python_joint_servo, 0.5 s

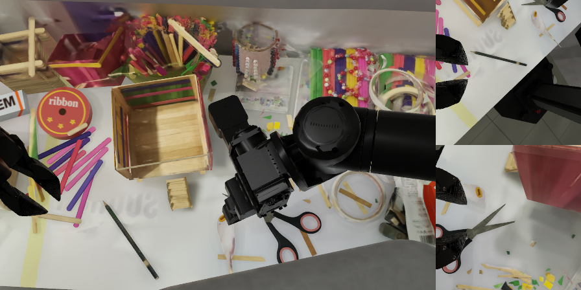R joints -69 -25 100 -100 -145 36 -72, 277 -17 66, -6 -2 -100, 45 -89 -1, 44. L joints -6 74 -26 -100 2 -27 -82, 262 316 132, -32 -38 -87, -76 64 0, 21. Camera 153 36 897, 28 2 -96, 6 -100 0
right.servo_j([-1.207, -0.431, 1.740, -1.737, -2.523, 0.623, -1.251])
right.gripper.move(0.044)
left.servo_j([-0.108, 1.288, -0.448, -1.740, 0.034, -0.477, -1.430])
left.gripper.move(0.021)

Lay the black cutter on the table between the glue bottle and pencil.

right.servo_j([-1.418, -0.438, 1.783, -1.654, -1.530, 1.370, -0.205])
right.gripper.move(0.030)
left.gripper.move(0.022)
